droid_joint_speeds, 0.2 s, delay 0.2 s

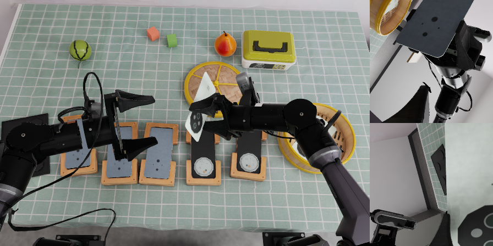R joints 15 83 -64 69 57 9, 298 -50 259, 26 85 -46, -21 -42 -88, 73. L joints -7 67 -53 -80 63 -28, 250 65 338, 30 -93 -19, 55 0 83, 94. Camera 9 -4 872, 40 -1 -91, -1 -100 1

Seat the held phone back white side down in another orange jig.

[0.23, -0.10, 0.03, 0.36, -0.06, 0.42, 0.38, 0.00, 0.00, 0.00, 0.00, 0.01, 0.00, 0.06]
